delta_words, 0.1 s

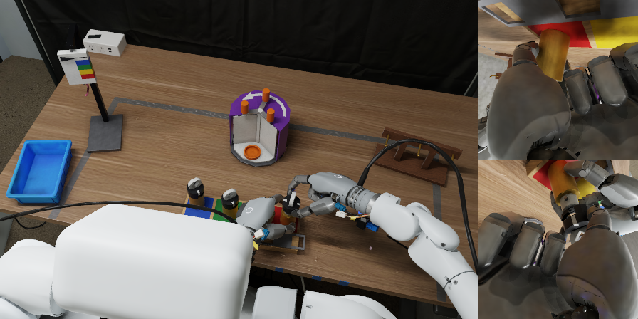R 136 964 557, -67 74 -6, 9 0 -100, 40, tips -23 -132 245, -20 -185 246, -3 -139 141, 17 -141 135, 35 -148 125. L 129 1042 563, 59 77 23, -26 -8 96, 38, tips -62 142 224, -62 192 226, -30 149 127, -9 151 124, 10 157 116. Camera 1093, 0 81 58, 100 0 0

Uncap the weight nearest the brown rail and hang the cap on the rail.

R left 1 up 7 near 1 tipaway 0 close 40i500500500 L right 0 tipaway 0 open 2t500500500r500500500
